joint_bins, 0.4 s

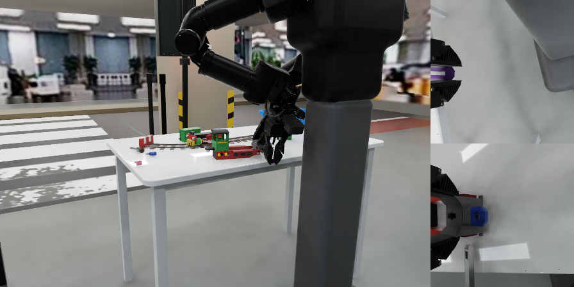R joints 104 -159 -64 -108 95 -32 23, 286 84 56, 10 48 -87, -97 24 2, 48. L joints 115 134 37 -136 -83 19 -70, 133 132 24, 25 -7 -97, 25 97 0, 18. Camera -729 828 344, 86 -46 -23, -47 -88 0

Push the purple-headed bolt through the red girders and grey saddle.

128 128 128 128 128 128 128 7 128 128 128 128 128 128 128 0
